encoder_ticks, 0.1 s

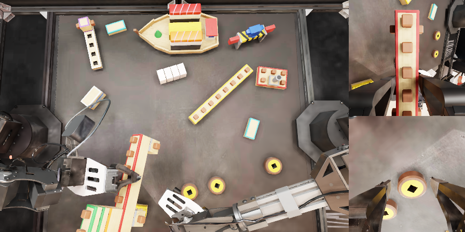R joints 24 35 -13 -1 69 -31, -198 -18 38, 0 -1 -100, 58 82 -1, 58. L joints -24 -22 36 25 41 -126, -97 116 215, -3 -66 -75, 0 -75 66, 31. Camera -29 15 697, 13 0 -99, -1 -100 0
2326,2445,1900,2040,2833,1700,58,1770,1795,2456,2333,2518,611,31

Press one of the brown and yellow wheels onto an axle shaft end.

2322,2453,1913,2040,2800,1708,58,1770,1795,2456,2333,2518,611,0
